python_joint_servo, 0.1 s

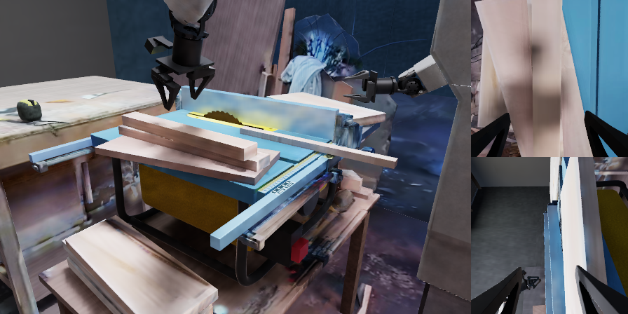R joints 17 -65 22 91 -134 -20 37, 488 -396 395, 80 59 -4, -4 -2 -100, 58. L joints 66 68 -88 -108 128 32 -49, 561 300 455, 34 -8 -94, 5 -99 10, 80. Camera -21 783 617, 61 -70 -37, -75 -66 0
right.servo_j([0.300, -1.138, 0.377, 1.585, -2.345, -0.350, 0.637])
right.gripper.move(0.058)
left.servo_j([1.147, 1.192, -1.537, -1.883, 2.239, 0.552, -0.855])
left.gripper.move(0.080)

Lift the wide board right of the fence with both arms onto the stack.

right.servo_j([0.298, -1.038, 0.324, 1.524, -2.251, -0.402, 0.636])
left.gripper.move(0.081)
